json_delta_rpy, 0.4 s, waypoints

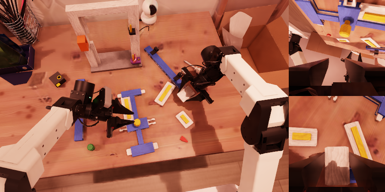R 429 -215 62, -10 53 -84, 87 46 18, 43. L 352 11 120, -16 -88 -44, 97 -5 -25, 34. Camera 152 -4 752, 40 -7 -91, -16 -99 0

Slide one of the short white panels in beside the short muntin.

{"right": {"position": {"x": -2.0, "y": 21.5, "z": 8.5}, "rotation": {"roll": 4.4, "pitch": -11.3, "yaw": 10.3}, "grip": 0.00}, "left": {"position": {"x": -25.0, "y": -15.3, "z": 17.6}, "rotation": {"roll": 0.5, "pitch": 8.8, "yaw": -3.0}, "grip": 0.37}}
